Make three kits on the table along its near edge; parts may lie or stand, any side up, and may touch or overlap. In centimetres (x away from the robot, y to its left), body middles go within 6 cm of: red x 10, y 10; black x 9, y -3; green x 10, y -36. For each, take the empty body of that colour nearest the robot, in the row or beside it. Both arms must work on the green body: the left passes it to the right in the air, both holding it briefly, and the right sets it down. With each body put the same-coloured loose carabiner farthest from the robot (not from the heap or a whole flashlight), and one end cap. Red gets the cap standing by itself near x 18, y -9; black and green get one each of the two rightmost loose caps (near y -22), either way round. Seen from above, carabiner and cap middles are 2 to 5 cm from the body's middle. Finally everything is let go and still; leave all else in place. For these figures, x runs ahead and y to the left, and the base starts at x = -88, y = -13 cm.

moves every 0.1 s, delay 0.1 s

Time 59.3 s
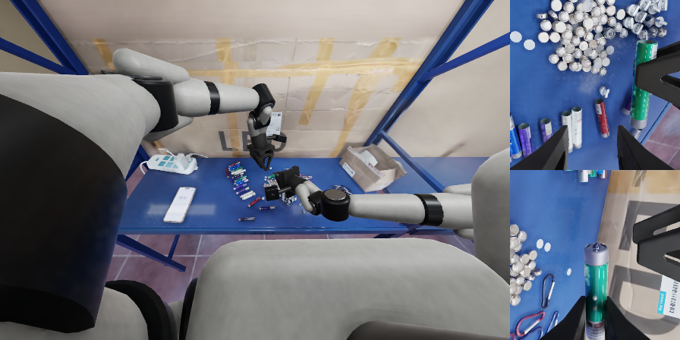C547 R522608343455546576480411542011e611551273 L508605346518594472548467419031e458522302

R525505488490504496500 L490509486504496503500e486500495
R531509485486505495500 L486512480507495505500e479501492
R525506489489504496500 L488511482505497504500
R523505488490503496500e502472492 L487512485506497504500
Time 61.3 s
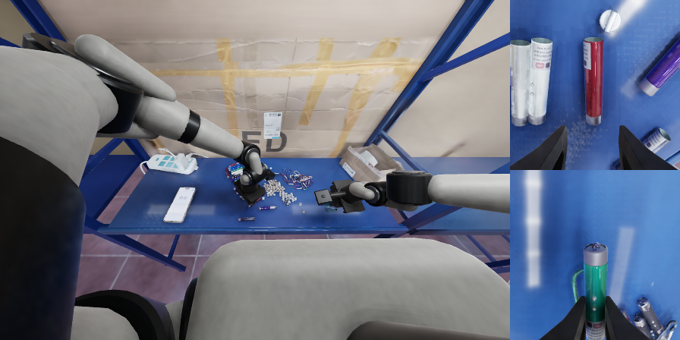C547 R571620317492597523490476596011e615516251 L494626322500600500564500423032e451515295

R519503492491503498500 L502497502
R519511495491504497500 L502498502
R520520491487505496500
R514525494489504497500 Le515488498
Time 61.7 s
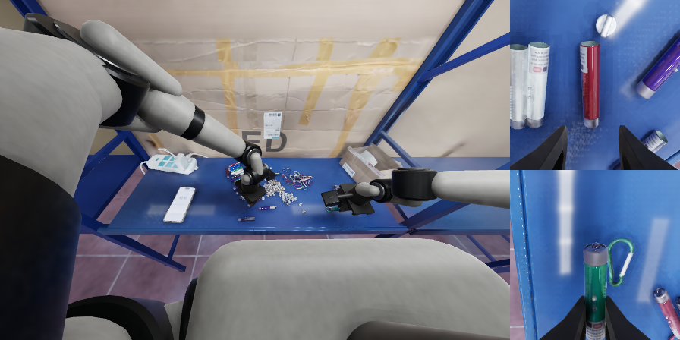C547 R579624312497600508494491599011e614516252 L495626322500600500564500423032e455513295

R503525496493502498500 Le516487498
R499519499497501499500 L500497502
R500514501
R502507503500500500514
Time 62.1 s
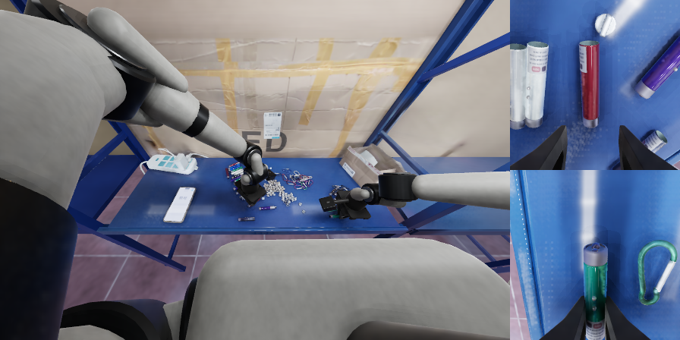C547 R581633310499600499497501600011e615520258 L495626322500600500564500423032e458510295

R503502503500500500511
R502500501500500500507
R502500502
R502500502
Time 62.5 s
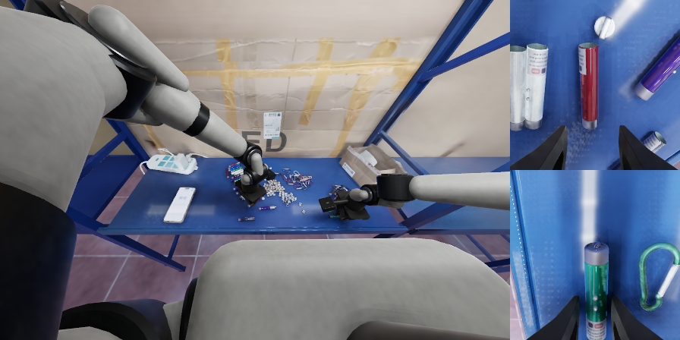C547 R581634310499600499498501600020e615521259 L495626322500600500564500423032e458510295

R502500502
R502485502501497500500
R501470503501495500500
R501473502500496499500 Le507495499
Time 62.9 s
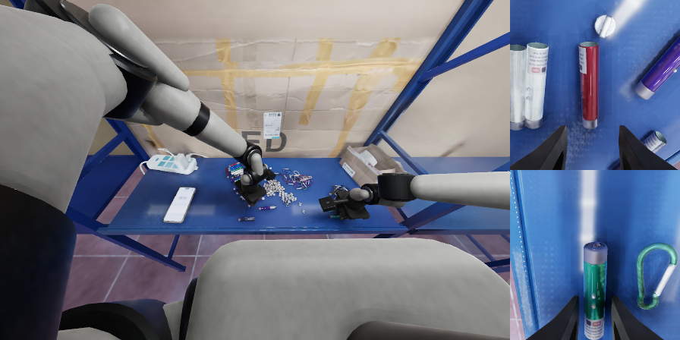C547 R581631311499600499495501600021e615520258 L495626322500600500564500423032e458510295

R487480505500492500507 Le507495499
R475483506499487500507 L501499501
R470480509499486501500
R466488511499486501500
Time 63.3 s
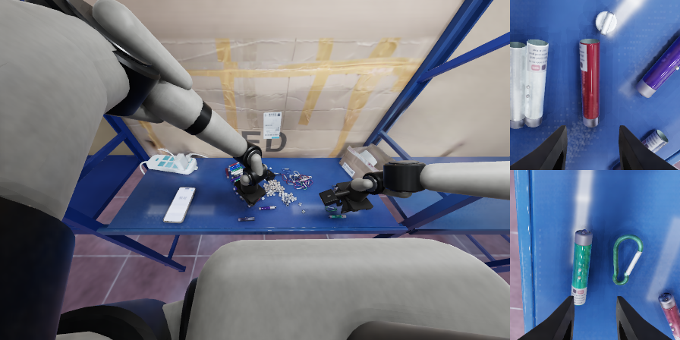C547 R578623314500600499484501599027e614517257 L495626322500600500564500423032e460509295

R465495514500486500500
R462498514500485500500
R464499514500486500500
R471500512500488500500
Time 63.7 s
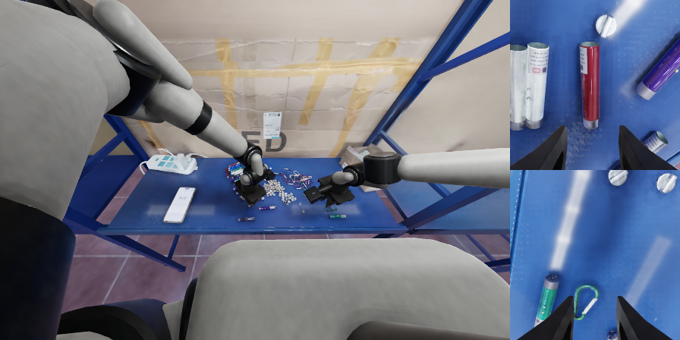C547 R562621320500600500464500593027e611519266 L495626322500600500564500423032e460509295

R475500510499490500500
R480500507499492500500
R485500505499494500500
R490504502499495500500
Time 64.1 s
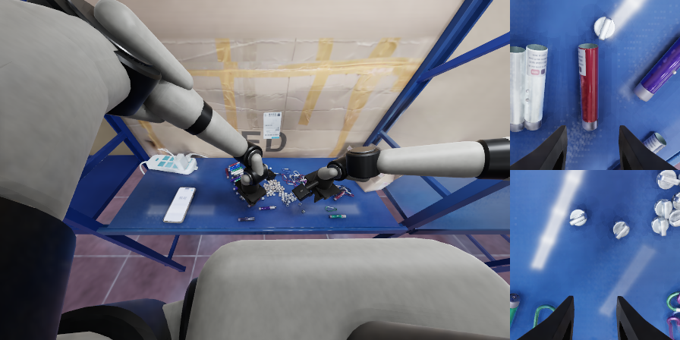C547 R554621324499600500454500589027e609522272 L495626322500600500564500423032e460509295

R493506502499496500500
R494506501
R494505501500498500500
R494504501500497500500
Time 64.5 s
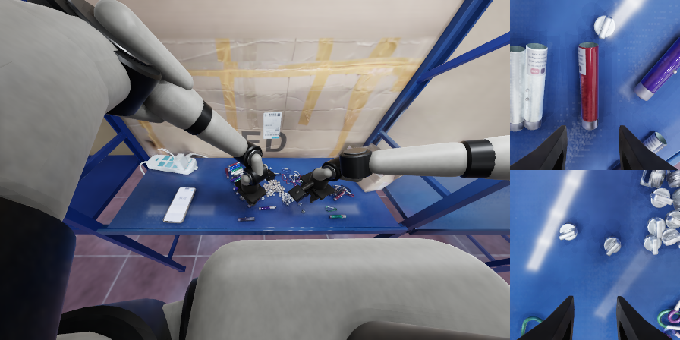C547 R552624324499600499451500587027e608524275 L495626322500600500564500423032e460509295

R495505502
R495505502500498499500
R495503501
R497500500
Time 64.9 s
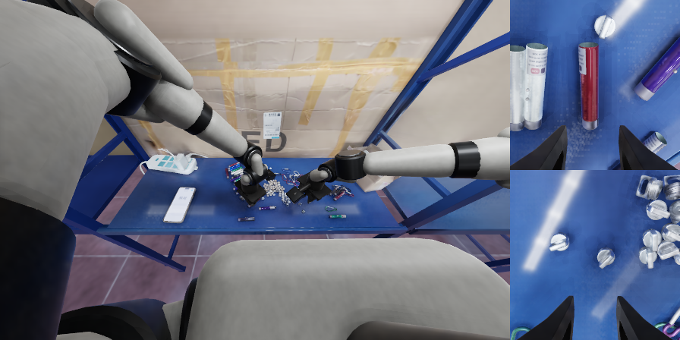C547 R550626325499600499449501586027e607526277 L495626322500600500564500423032e460509295

hold
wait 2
R495502499 L507500506
R489505498 L513502513500499500500
R488510497 L515506512
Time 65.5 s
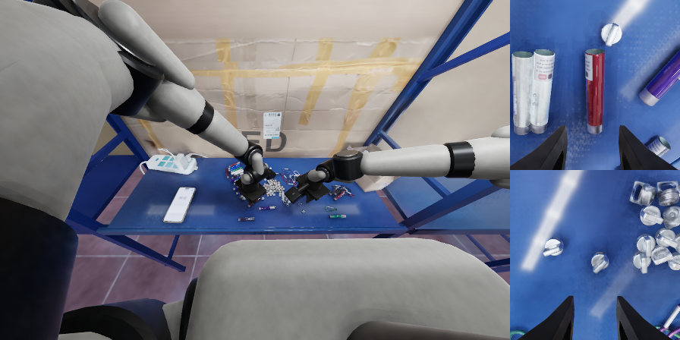C547 R548627325500600500449500586027e606527279 L497626326500600502565501424032e462510296

R492512498 L513511506498500500500
R498513499 L506513501
R499512498 L504513499
R500510498 L502511497
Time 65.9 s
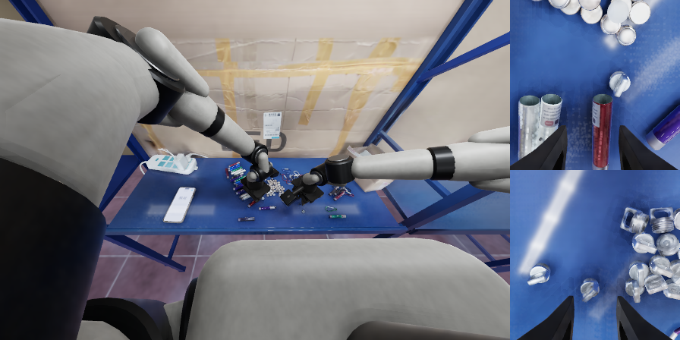C547 R546631325500600499449500586027e605530281 L500630328500600501566500425032e464514299

R500508498 L501509498
R500504498500499500481 L500505500500500500475
R499501498500499500481 L499502500501500500475
R499500498500500501491 L499500501501500501486
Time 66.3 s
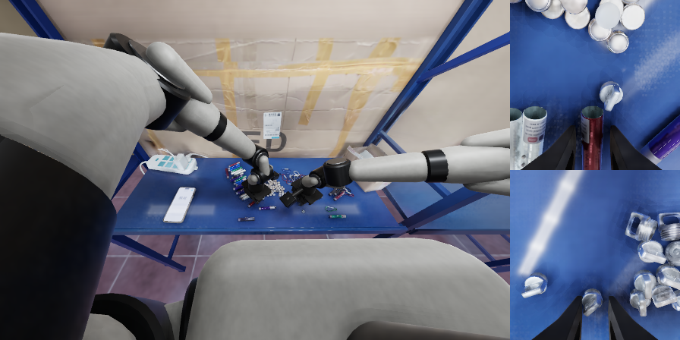C547 R546633325500600499449501586014e605532282 L501633328501600499566499425016e465516300

R499500498 L498500500
R499500498 L497500500
R499500498 L498500500
R499487498500499500504 L499488499
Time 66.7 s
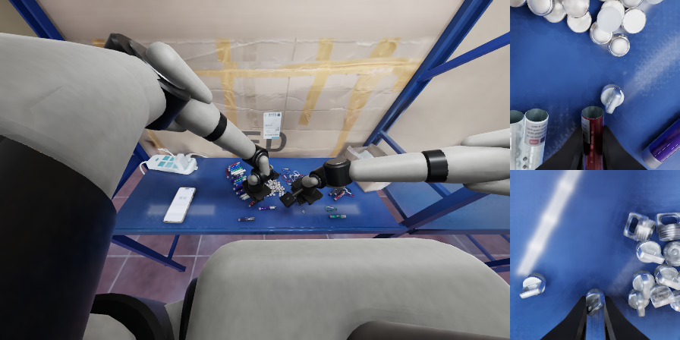C547 R546633326500600500449500586011e605531281 L501633328501600500566499425011e465515299

R500475498 L499475499
R500470499 L499470501
R503473501 L499472505
R502484500 L500484500
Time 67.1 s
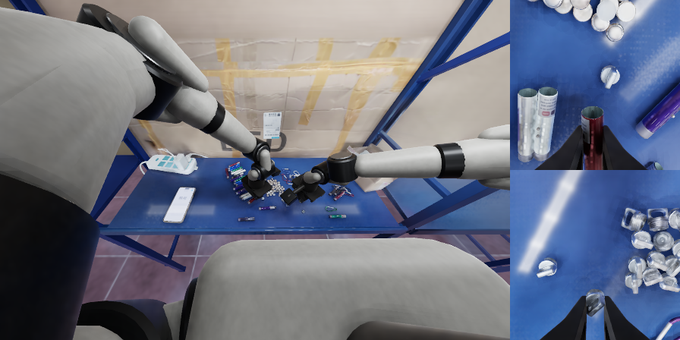C547 R546626325500600500448500586011e606527280 L500626328499600501565501424011e464511297

R500492501 L501493498
R499497499 L501497498
R499497499 L501498498
R499497499 L501498498
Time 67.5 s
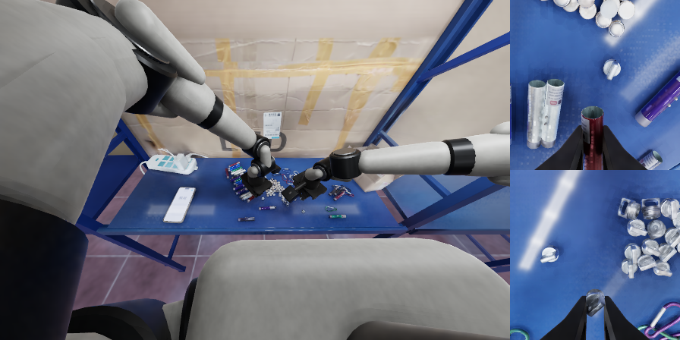C547 R546624325500600501448499586011e606525279 L500624328499600501565501424011e464509296

R499497499 L501498498
R499498499 L501498499
hold
hold
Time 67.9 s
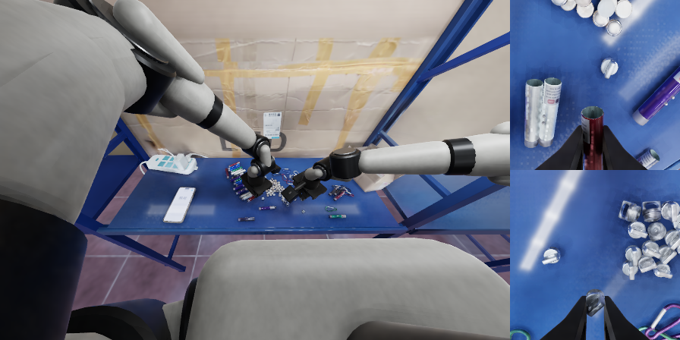C547 R546623325500600500448500585011e606525279 L500623328500600500565500424011e463508296

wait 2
L486498493500507500490
L473496487500513500490
L476497493501508501504
L477496496502507500500
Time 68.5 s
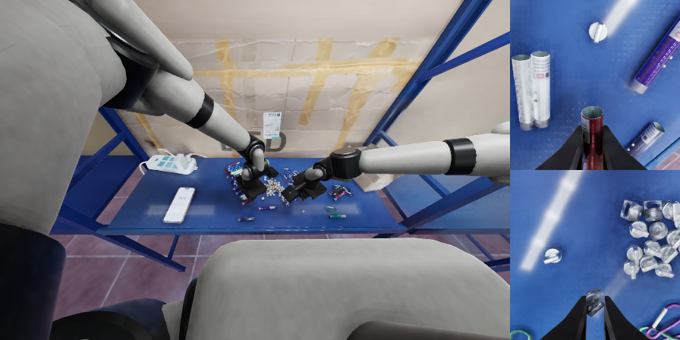C547 R546623325500600500448500585011e606525279 L493623323499600498557499418011e459505293

L475496490501513499490
L469497488500512500490e470494484
L469497491502512500490e466498483
L468499487501513499504
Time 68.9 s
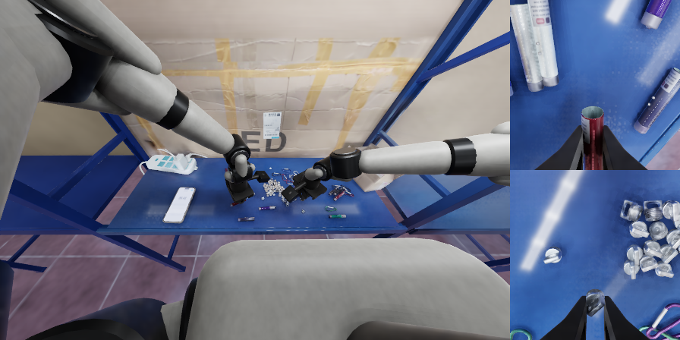C547 R546623325500600500448500586011e606525278 L484621320500600501541501409011e452502287

L469501484499511500500
R511498498500495500500 L472499489501512500490
R522497496500490500500 L473499489502515499490e472499477
R528496498501492499500 L472500487500512500490e468503476
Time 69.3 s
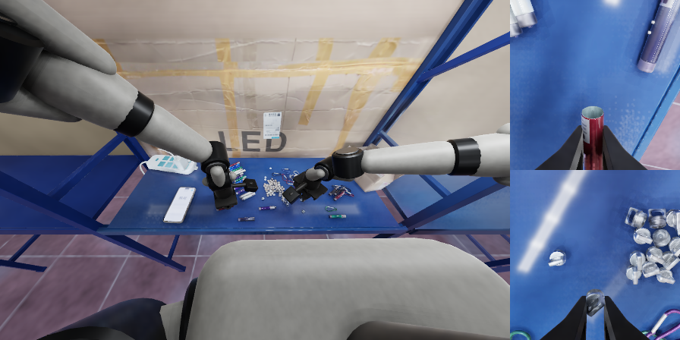C547 R547623324498600499443500582011e607524277 L473622314500600500524500403011e445500281

R534498495500491498500 L474507488500509499504
R539498495500487498500 L477513488500511499500
R535499497501490498500 L483513488499509499490
R535500497501490499500 L492514496500506500490e484515498
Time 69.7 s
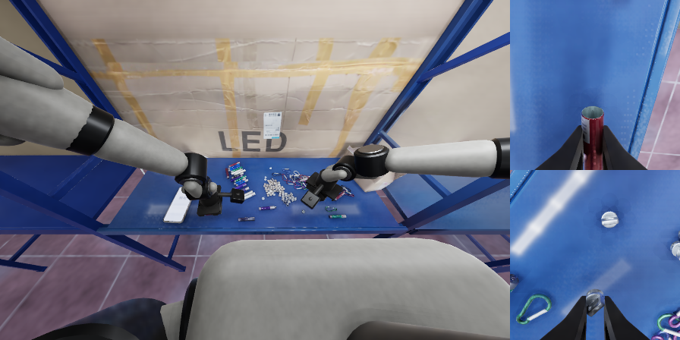C547 R561621321500600498429501571011e610519268 L462625308500600499508499400011e436503274

R535501494501486500500 L497518500501506500490e483522503
R534501496501490499500 L496519494499503500490
R534502496501490499500 L497515493498501500504
R534502494501486500500 L498511501
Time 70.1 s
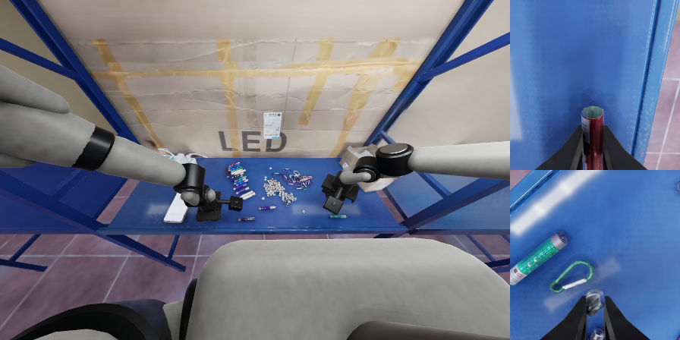C547 R571621319499600499416500555011e612516262 L461631307501600499504499400011e431508275

R533502495500490499500 L499508503501501500490e489514499
R530508497500490499500 L502505502501502500514e487513496
R527516496501486501500 L498502498500500500511
R520523497501489500500 L497487496499503500509
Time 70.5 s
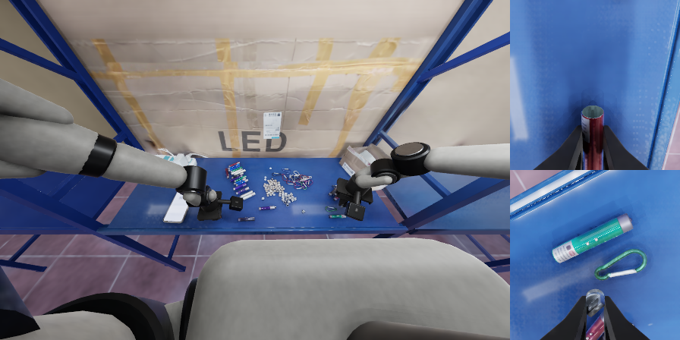C547 R584624317500600499408500538011e613516260 L461633309501600500503500400020e429510274

R509526498500493500500 L501470499500507500500
R499517500500496501500 L501476504502505500500e493488480
R498512500 L509482511502509500494e495496490
R499510501 L516483510499514500494
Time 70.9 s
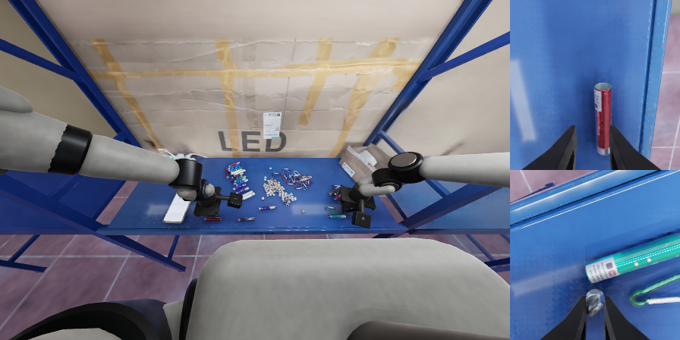C547 R587631316500600499406500533011e613519263 L462625310500600500495500400020e428506269

R501508502 L517485510500513499500
R500505502500501500514 L522491518502514499500
R501503503501501500511 L528498519500516500500
R501502503501500500507 L526500518500514500500e508507519
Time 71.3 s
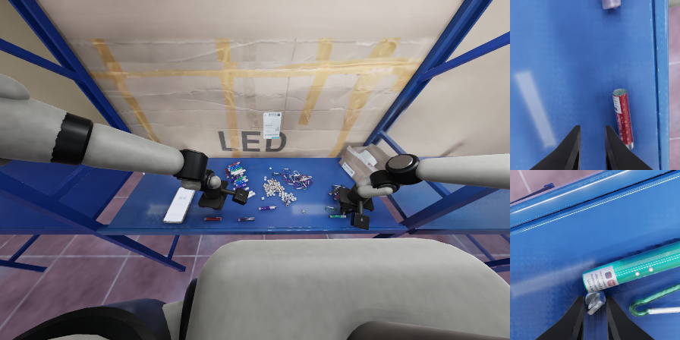C547 R586633316500600498405500532021e613520264 L470620316500600500476500403015e430506271

R501494502 L526501516500515500500e507508518
R500486502 L527503515499516500500
R501485502 L525502515499514499500
R499482502501495499500 L527500517500515499500
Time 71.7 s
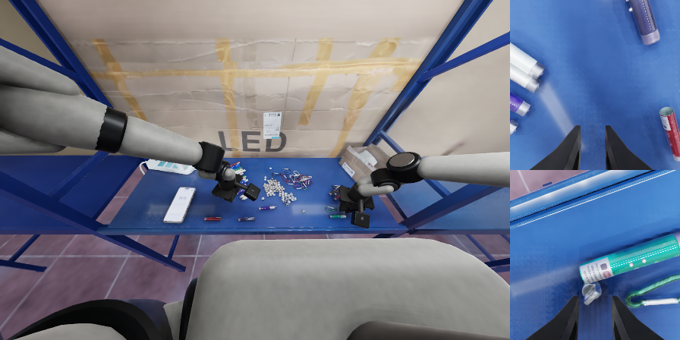C547 R586630316499600499405500532021e613519263 L480620324501600500458501409015e434508279

R496478501500490499500 L527502518500516500500
R495480503501491500500 L527501516500514500500
R491485504501492499512 L527501514500515500500
R484489502501490499512 L528502517499517500500
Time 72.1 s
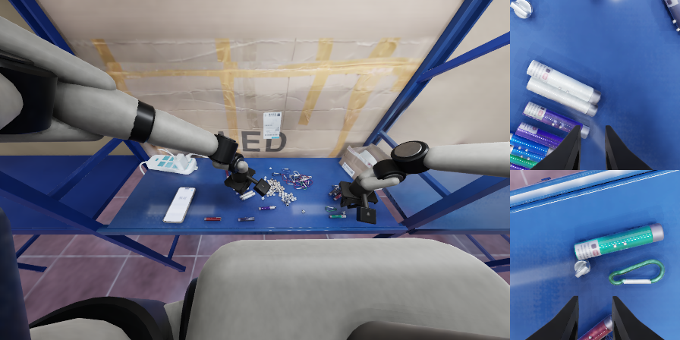C547 R584623316499600498402500522023e612516261 L487620330500600500444500417015e439510285

R483492502501491500507e501501502 L526501516500514500500
R481495504501490500500e501504506 L527501515500514500500
R478500500499489500500 L529502516499517500500
R482504497498491500500 L526501516500514499500
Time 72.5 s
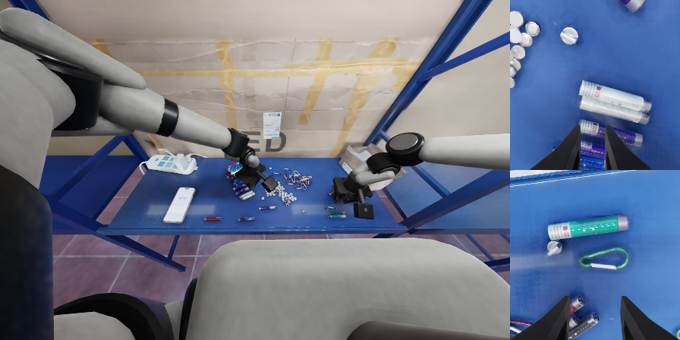C547 R577619318500600500400500510032e612516262 L497620338500600500429500430015e445512291

R478502500500491500500 L527502514500515500500
R477501501500489499500 L528503515499517500500
R478501501500490500500 L526501514500514500500e514514513
R477500502500490500500 L527502513499514500500
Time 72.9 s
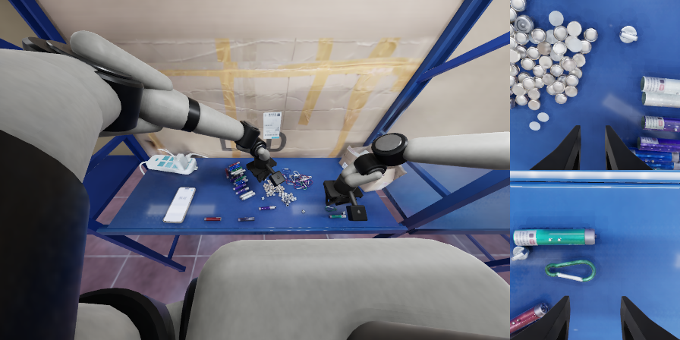C547 R568621317500600498400500495032e611518267 L508619347501600501416501446015e453517297

R476500503501489500500 L528504515499517500500
R478500503501490500500 L525502514500514500500
R478500502500490500500 L528501512499514500500
R477500503500489500500 L530502516499517500500
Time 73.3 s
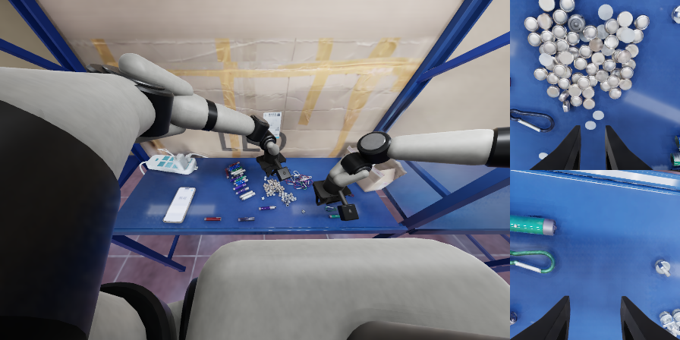C547 R560620317500600499402500483032e609520272 L517620353500600500407500463015e460523302

R479500503501491500500 L526502514500514500500
R482504502501492500500 L525504508499513500500
R484506501500492500500 L524505509499513500500
R483506501500492500500 L522504510500512500500
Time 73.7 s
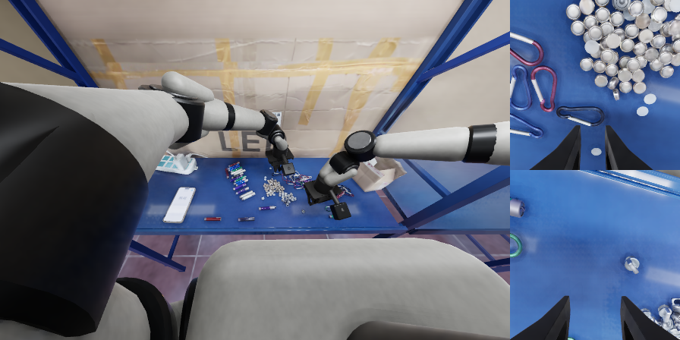C547 R552621318500600499404499471032e607522277 L526620361501600500402501480015e469529305

R487505503500494500500 L520504505499510500500
R494504503500497500500 L513502501499506500500
R498505502 L509505500500505500500
R499506502 L507508500500505501500
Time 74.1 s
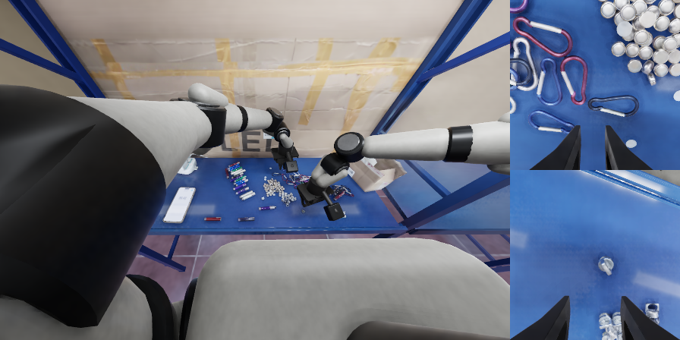C547 R549622318500600499406499466032e605524280 L530621363501600500401501487015e476533307

R498506502 L508509500499504500500
R498506502 L510507498499504499500
R498505502501499500500 L509506499500504499500
R498506503 L509506500500504499500
